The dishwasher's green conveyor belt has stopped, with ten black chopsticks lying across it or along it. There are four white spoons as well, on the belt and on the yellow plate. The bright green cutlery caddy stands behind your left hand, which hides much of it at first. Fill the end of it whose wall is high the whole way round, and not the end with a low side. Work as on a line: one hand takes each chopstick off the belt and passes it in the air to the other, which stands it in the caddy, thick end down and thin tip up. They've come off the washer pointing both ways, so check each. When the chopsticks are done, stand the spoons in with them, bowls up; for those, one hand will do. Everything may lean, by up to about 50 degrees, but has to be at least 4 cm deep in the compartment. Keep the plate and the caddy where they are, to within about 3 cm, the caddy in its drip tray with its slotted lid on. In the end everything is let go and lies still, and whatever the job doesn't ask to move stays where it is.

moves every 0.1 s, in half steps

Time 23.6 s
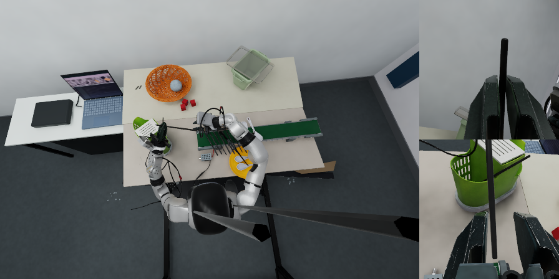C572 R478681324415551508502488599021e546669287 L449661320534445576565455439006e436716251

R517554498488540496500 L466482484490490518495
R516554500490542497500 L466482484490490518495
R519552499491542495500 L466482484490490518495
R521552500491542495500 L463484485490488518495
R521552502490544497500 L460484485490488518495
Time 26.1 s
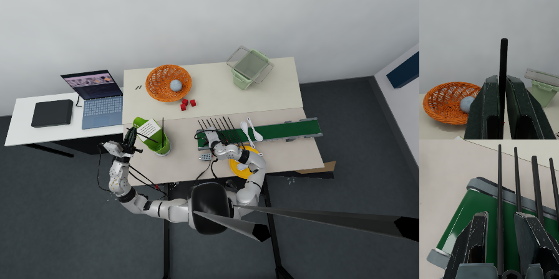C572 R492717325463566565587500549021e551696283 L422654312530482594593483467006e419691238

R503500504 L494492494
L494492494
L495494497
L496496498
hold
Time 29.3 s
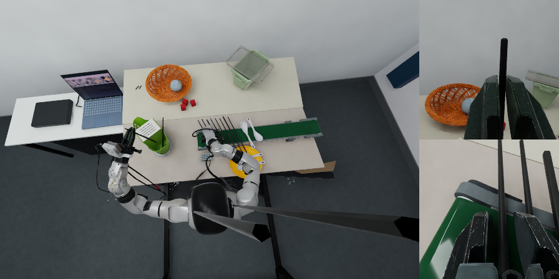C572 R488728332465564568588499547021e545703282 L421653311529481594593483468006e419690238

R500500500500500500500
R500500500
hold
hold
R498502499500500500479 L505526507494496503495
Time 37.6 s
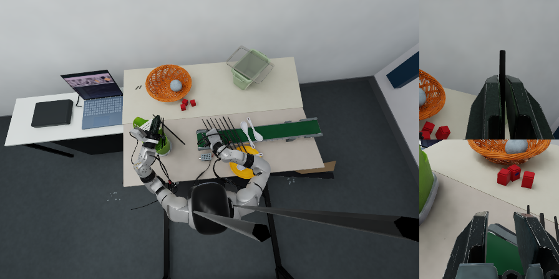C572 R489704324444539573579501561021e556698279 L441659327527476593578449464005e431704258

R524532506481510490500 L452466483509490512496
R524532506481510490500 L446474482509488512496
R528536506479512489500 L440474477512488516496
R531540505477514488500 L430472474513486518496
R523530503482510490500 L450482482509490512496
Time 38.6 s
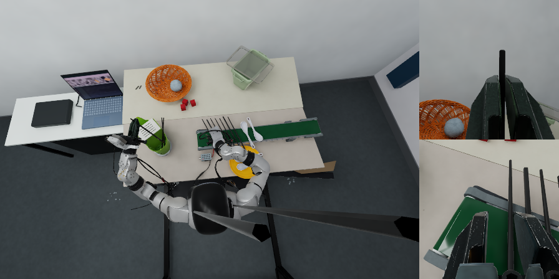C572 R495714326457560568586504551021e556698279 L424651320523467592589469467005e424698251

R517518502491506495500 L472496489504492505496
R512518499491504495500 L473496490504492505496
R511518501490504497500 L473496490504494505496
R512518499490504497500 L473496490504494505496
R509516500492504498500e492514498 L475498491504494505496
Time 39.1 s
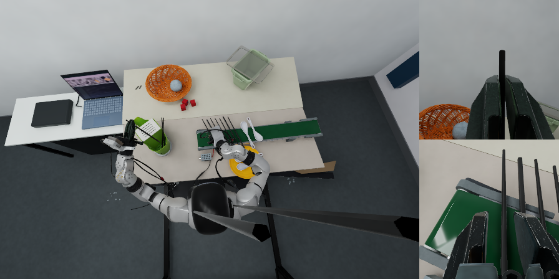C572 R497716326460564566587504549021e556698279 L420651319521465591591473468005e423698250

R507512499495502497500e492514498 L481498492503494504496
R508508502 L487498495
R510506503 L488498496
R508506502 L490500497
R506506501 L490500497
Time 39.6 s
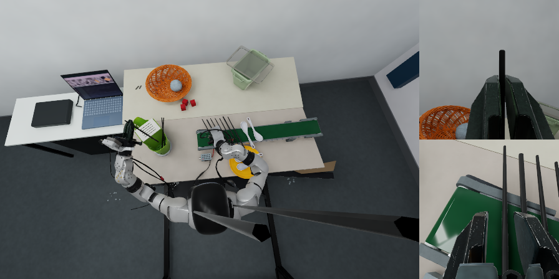C572 R497717326460565565587504549021e555700279 L419651318521464591592474469005e423698249

R506506501 L491498495
R504504502 L493500496
L496500498
hold
hold
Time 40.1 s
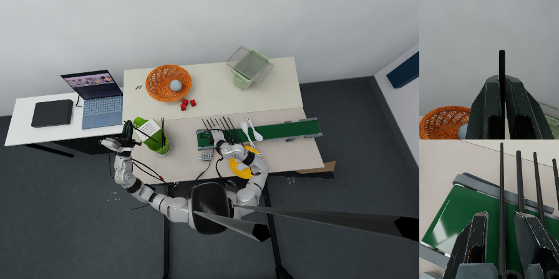C572 R498717326461566565588504548021e554700279 L418650318520464591592475470005e423698249

hold
R493516508 L505524503497490505496
R488532518500502500500 L509546505493482510496
R485544524 L518562505491474516496
R487546525 L519566506492470519496
R490534518 L516550504494474515496
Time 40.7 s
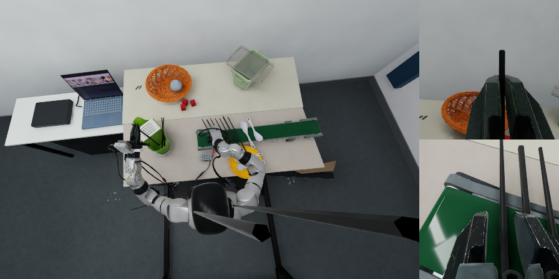C572 R496724330463566565588504547021e552703279 L420663319508472596597481487005e426706245

R494528511 L518550505494474515496
R495524504 L518562505491472516496
R496520503 L518556505492476514496
R496512500498500499479 L518550505495480513496
R496504500498500499479 L517556507496480512496
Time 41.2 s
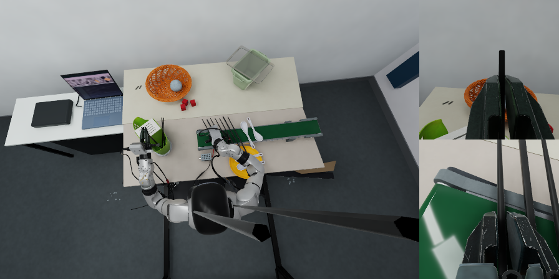C572 R496728331464566566589503546007e551704279 L424676320493478597599491505005e430714242

R495504497498498499492 L517560507498486508496
R496502495 L518548505500494504496
R496486495 L512526502501498503524
R496470495 L506510501501500503524
R491446495503496504496 L511502476501502498516
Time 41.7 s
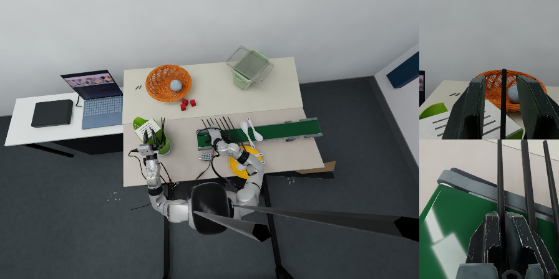C572 R495725331464567565588503547006e550703280 L426684321489479597599494510026e434718239

R486432497509496509496 L517504452498504495500
R476438494516492513496 L533498461495512484509
R470446493521490516496 L544494485494518474509
R467448494524488518496 L553500511491524466505
R468452496526488519496 L557506521488526464500
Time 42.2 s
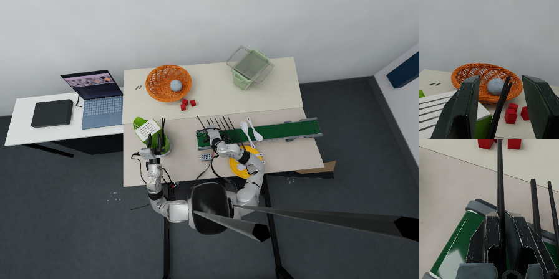C572 R491715330455557569586504552006e551701280 L432683316495482598598482502035e435719237

R466452495526488519496 L559510530484528462500
R466452495526490519496 L562516533482530461500
R464454492526488519496 L563518531482532461500
R466456491524488518496 L563516531482532461500
R466456491526488519496 L564514532482530461500
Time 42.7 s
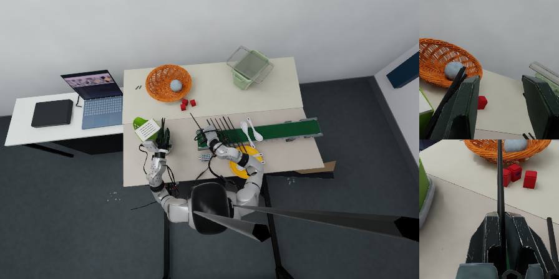C572 R484706329442535574580505560006e550704279 L444682323513491599587452485035e437718248

R465456490526486519496 L567514532482530461500
R467458489524488518496 L563512527485530465500
R473462492521490516496 L556510523487528470500
R477470492516492513496 L549508519488522475500
R485480494511494508496 L535506512492516485500e523502521
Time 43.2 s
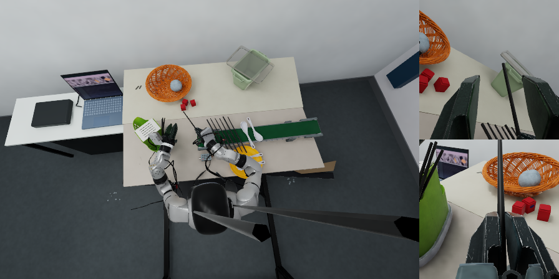C572 R478698328434517573575504566006e548705279 L454683329527495596570432477035e441717256

R488486496509496505496 L531506510494514485500
R488486496508496507496 L527504508495512488500
R488486496508494507496 L527500508495512488500
R488484496510494507496 L527500508497512489500
R488486496509496505496e491510495 L530500507497514489500
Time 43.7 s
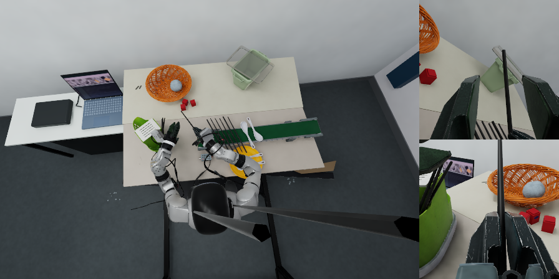C572 R476696327431511572573503569006e547706279 L457684331532496595562426476035e444717259

R489486494508496507496 L532500508497514489500
R493488496506498506496 L531498505499514490500
R497490501505498503496 L526498503499510493500e520502513
R496492498 L521496500500508496500e517502511
R498494499 L516496500
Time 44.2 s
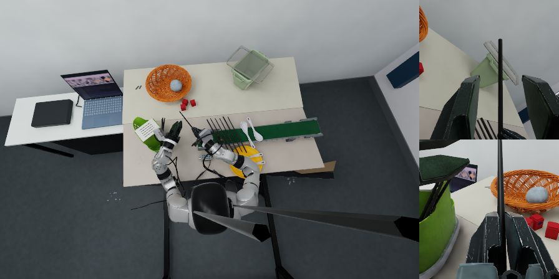C572 R474695327430508571571502570006e546707279 L460684332536495593557422474035e446717260

R498494499 L510500499
R498494499 L512500499
R499494497 L513498500
R499494497 L512498499
R499496497 L509500500
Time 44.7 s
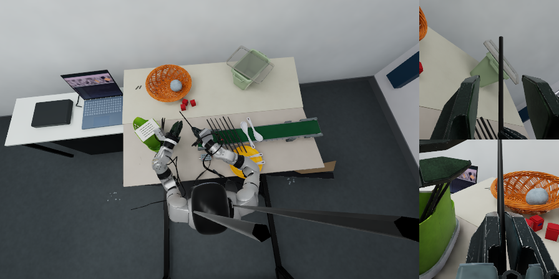C572 R474695327430507571571502570005e546707279 L460684332537495593557422473035e446717261

L505500498
hold
hold
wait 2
L509498512
L517496523
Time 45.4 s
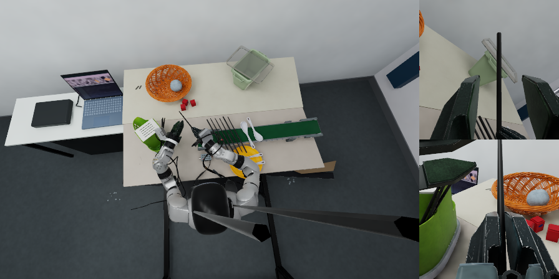C572 R474694326430507571571502570006e546707279 L462683333538494592556422472035e447716262

L517498536498498499486
L513502539498496499486
L512504541498496499493
L510504540
L504502527499498502477
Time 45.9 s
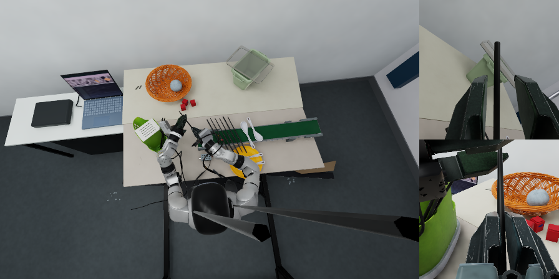C572 R474694327430507571571502570006e546707279 L466683340537495593556422473016e450714266

L500502513499498502477
L498502504500500500491
L499498502502500501495
hold
hold
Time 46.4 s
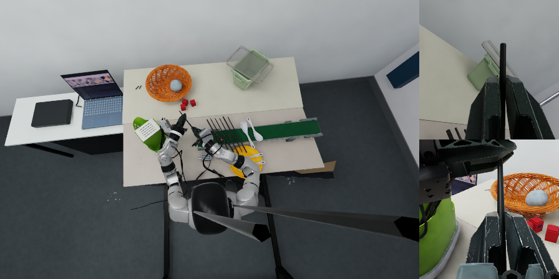C572 R475694327430506571571502570005e546707279 L466684341537495593556422473005e450713267

R498500499500500500518
R499500497500500500518
R506488494500500500512 L492494498502498501496
R513478489 L487488495503496504496
R524482493493504496500 L466470486509494509496
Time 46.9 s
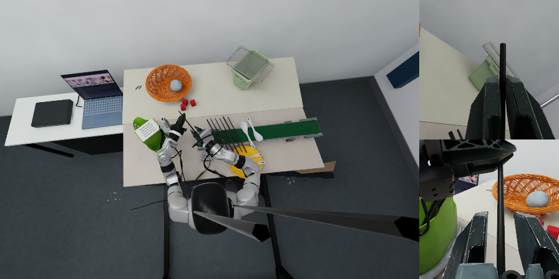C572 R476693325430507571571501570021e547707279 L464682341536495593558423473005e449713266

R530490498487506495500 L452454476515492515496
R522496501488504496500 L461462479512496511496
R522510510486506492500 L462460477515496510496
R524526520481508490500 L455454474516496513496
R528534524478510486500 L447448471517492514496
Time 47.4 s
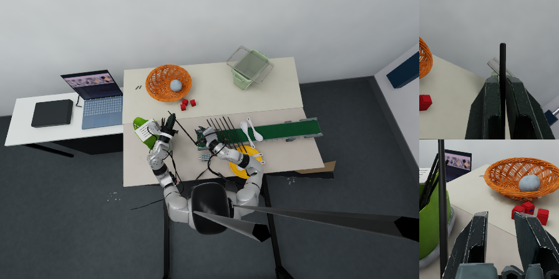C572 R481695327434519572574504567021e550704279 L454673336531489594569434469005e442709265

R530538528475512487500 L447448471517494514496
R532540529474512486500 L447446471517494514496
R530538528475512487500 L444448472517492516496
R532538529476512485500 L444452472515492515496
R532540529476512485500 L440454472517490516496
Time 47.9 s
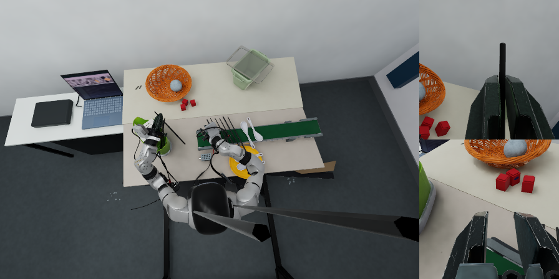C572 R486703331442537572579507561021e551702280 L444662331529481594577447465005e434704263

R532538529476512485500 L441454475516490513496
R532540529474514486500 L435462474517490514496
R533540527474514486500 L429470471515490515496
R532538524475512487500 L428474473515488515496
R519524515484506491500 L450482482510492507496
